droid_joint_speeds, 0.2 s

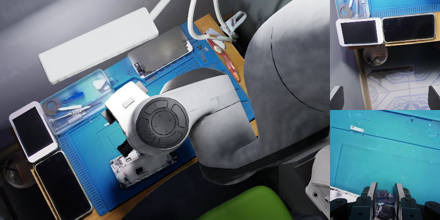R joints 36 13 12 -150 -42 170 27, 279 53 51, 17 8 -98, 28 -96 -3, 18. L joints 0 -41 -1 -153 0 112 45, 328 308 314, -1 2 -100, -100 2 1, 85. Camera 142 64 859, 19 -10 -98, -45 -89 0

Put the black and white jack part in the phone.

[0.17, -0.05, 0.00, -0.08, -0.12, 0.00, 0.40, 1.00, 0.00, 0.00, 0.00, 0.00, 0.00, 0.00, 0.00, 0.00]
